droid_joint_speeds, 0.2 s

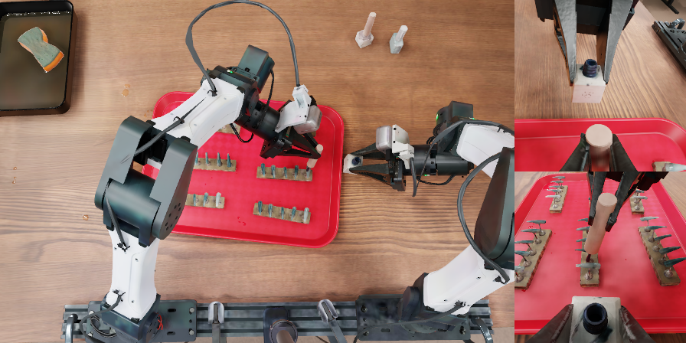R joints -13 105 50 -47 -67 -100, 277 -163 84, 14 91 -39, 98 -17 -4, 28. L joints -28 124 86 -45 64 65, 296 -76 105, -37 -83 -42, -92 28 28, 13. Camera 20 34 891, 29 -1 -96, -3 -100 0

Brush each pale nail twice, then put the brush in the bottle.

[0.00, 0.00, 0.00, 0.00, 0.00, 0.00, 1.00, 0.01, -0.01, -0.01, 0.11, -0.01, 0.07, 1.00]
